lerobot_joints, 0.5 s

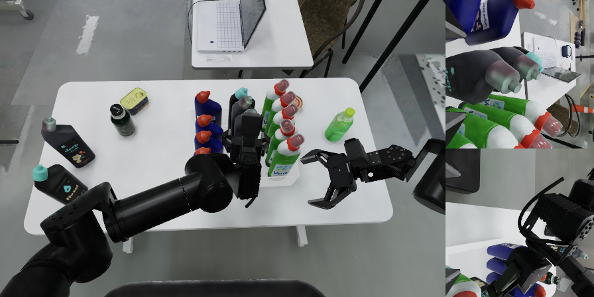R joints 74 -116 -29 -94 -60 -29 45, 388 -225 214, 0 84 -55, 100 1 1, 104. L joints -47 9 -74 -83 76 15 67, 553 -99 178, 83 -10 -54, -12 -99 0, 89. Camera 146 -7 851, 47 -3 -88, -2 -100 2
{"right_j1.pos": 73.9, "right_j2.pos": -115.6, "right_j3.pos": -28.8, "right_j4.pos": -93.7, "right_j5.pos": -60.0, "right_j6.pos": -28.9, "right_j7.pos": 45.1, "right_grip.pos": 97, "left_j1.pos": -47.3, "left_j2.pos": 8.9, "left_j3.pos": -74.4, "left_j4.pos": -83.0, "left_j5.pos": 76.1, "left_j6.pos": 15.4, "left_j7.pos": 66.9, "left_grip.pos": 83}

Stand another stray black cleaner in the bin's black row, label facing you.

{"right_j1.pos": 73.9, "right_j2.pos": -115.6, "right_j3.pos": -28.8, "right_j4.pos": -93.7, "right_j5.pos": -60.0, "right_j6.pos": -28.9, "right_j7.pos": 45.1, "right_grip.pos": 97, "left_j1.pos": -42.9, "left_j2.pos": 12.2, "left_j3.pos": -75.1, "left_j4.pos": -94.2, "left_j5.pos": 75.0, "left_j6.pos": 13.5, "left_j7.pos": 77.7, "left_grip.pos": 84}
